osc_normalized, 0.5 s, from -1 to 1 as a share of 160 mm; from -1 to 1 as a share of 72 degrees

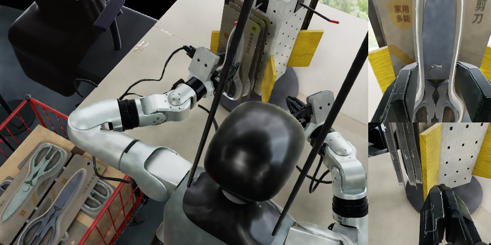R 322 9 170, 54 82 -18, 83 -55 -1, 0. L 319 167 216, 98 -22 -3, -22 -98 1, 38. Camera -213 -34 870, 44 27 -86, 52 -86 0

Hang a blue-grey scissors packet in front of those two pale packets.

[-0.060, -0.130, -0.001, -0.003, 0.000, -0.001, 1.00, -0.018, 0.012, 0.011, 0.000, -0.006, 0.000, -0.47]
